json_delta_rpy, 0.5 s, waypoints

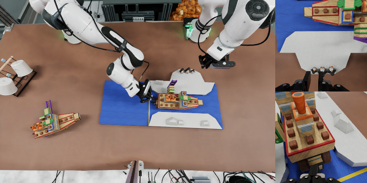R 582 113 92, 25 67 -69, 93 -36 -1, 0. L 449 391 284, -1 0 -100, -6 -100 0, 18. Camera 826 30 936, -33 -2 -94, 0 100 -2

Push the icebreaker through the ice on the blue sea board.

{"right": {"position": {"x": 12.0, "y": 58.3, "z": -1.7}, "rotation": {"roll": 4.1, "pitch": -2.1, "yaw": -4.8}, "grip": 0.01}, "left": {"position": {"x": -0.3, "y": 0.1, "z": 0.0}}}
